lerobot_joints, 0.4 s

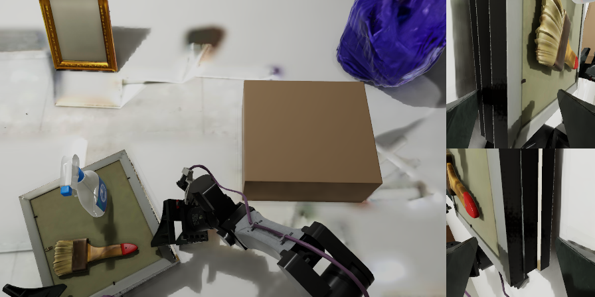R joints 45 103 50 9 -36 49, 193 139 62, -1 83 -56, 21 -55 -81, 87. L joints 103 108 56 -83 47 74, 65 389 68, 82 -30 -49, 31 -48 82, 87. Camera 3 0 963, 44 0 -90, 0 -100 0
{"right_j1.pos": 45.3, "right_j2.pos": 102.6, "right_j3.pos": 49.5, "right_j4.pos": 9.1, "right_j5.pos": -35.9, "right_j6.pos": 48.9, "right_grip.pos": 100, "left_j1.pos": 103.3, "left_j2.pos": 107.7, "left_j3.pos": 56.2, "left_j4.pos": -83.4, "left_j5.pos": 46.6, "left_j6.pos": 73.9, "left_grip.pos": 100}

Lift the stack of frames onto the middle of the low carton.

{"right_j1.pos": 43.6, "right_j2.pos": 102.5, "right_j3.pos": 43.4, "right_j4.pos": 25.3, "right_j5.pos": -33.3, "right_j6.pos": 56.1, "right_grip.pos": 100, "left_j1.pos": 99.2, "left_j2.pos": 119.6, "left_j3.pos": 64.9, "left_j4.pos": -88.1, "left_j5.pos": 52.8, "left_j6.pos": 72.3, "left_grip.pos": 100}
